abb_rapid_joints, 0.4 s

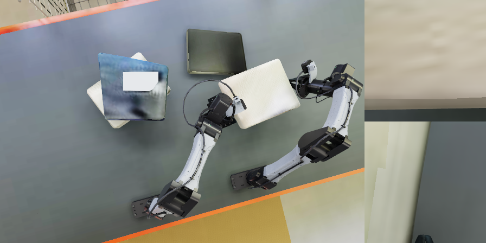R joints -46 132 115 -79 -43 -62, 383 -456 115, 43 53 -73, 35 -85 -40, 0. L joints -43 116 90 -28 20 28, 343 -162 124, 17 -62 -77, -97 -24 -2, 83. Camera 338 123 1106, -1 -9 -100, -24 -97 9
T_ROB_R: MoveAbsJ [-45.5,132.0,115.4,-78.7,-42.7,-61.8], vmax, fine, tool0;
T_ROB_R: g_MoveTo 0.0;
T_ROB_L: MoveAbsJ [-42.6,116.3,90.1,-28.4,20.0,27.6], vmax, fine, tool0;
T_ROB_L: g_MoveTo 83.4;

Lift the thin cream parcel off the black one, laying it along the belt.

T_ROB_R: MoveAbsJ [-52.5,130.2,109.3,-80.4,-42.8,-66.7], vmax, fine, tool0;
T_ROB_L: MoveAbsJ [-50.8,118.1,92.3,-23.3,22.6,23.7], vmax, fine, tool0;
T_ROB_L: g_MoveTo 82.2;
